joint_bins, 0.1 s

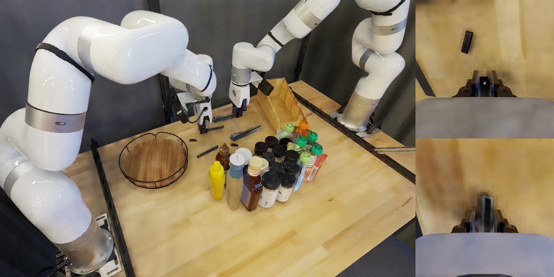R joints 166 -26 -202 58 14 35 141, 292 -140 17, 0 0 -100, -99 12 0, 25. L joints 23 29 4 71 -6 40 -136, 260 52 29, 0 0 -100, 98 -20 0, 13. Camera -389 396 690, 62 -35 -70, -49 -87 0

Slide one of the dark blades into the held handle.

128 128 128 128 128 128 128 0 136 129 129 129 126 128 131 29
